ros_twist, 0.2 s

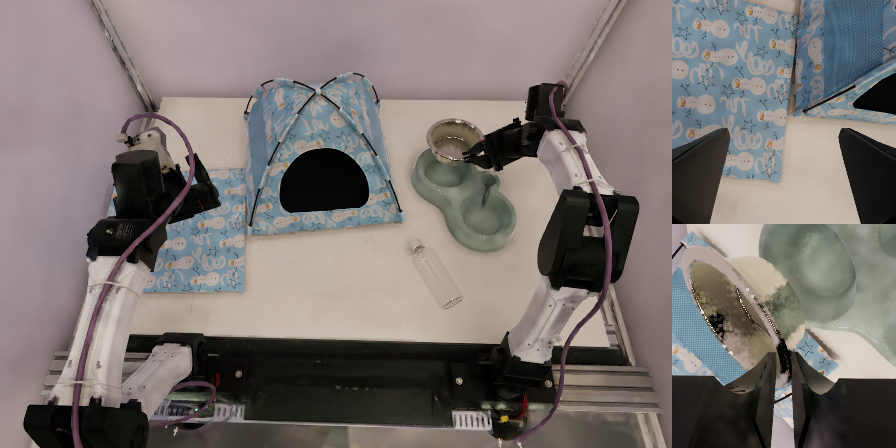R 464 -268 153, 54 31 -78, -68 -39 -62, 11. L 284 307 242, 83 6 -56, 22 -95 22, 89. Camera -181 8 945, 50 3 -87, 3 -100 -1

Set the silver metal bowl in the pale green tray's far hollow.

right_twist: {linear: {x: -0.001, y: 0.011, z: -0.102}, angular: {x: -0.15, y: -0.14, z: -0.02}}
right_gripper: {position: 0.000}
left_twist: {linear: {x: -0.015, y: -0.127, z: -0.035}, angular: {x: -0.09, y: 0.14, z: -0.03}}
left_gripper: {position: 0.089}
